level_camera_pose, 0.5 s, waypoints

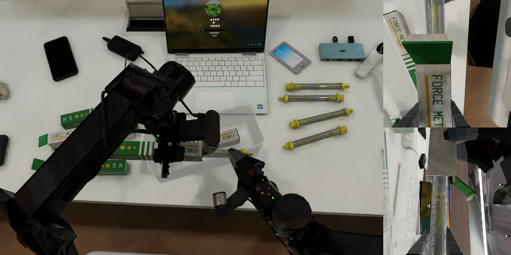R 41 686 278, -55 0 84, 1 -100 1, 17. L -78 670 287, 16 99 -2, -4 -1 -100, 32. Camera 850, -6 89 45, 100 7 0
R510672320445500584501400501017 L480668322516599498496499400032

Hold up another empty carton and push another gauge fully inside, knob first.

R498672320446500584500400500032 L481668322516599498496499400027
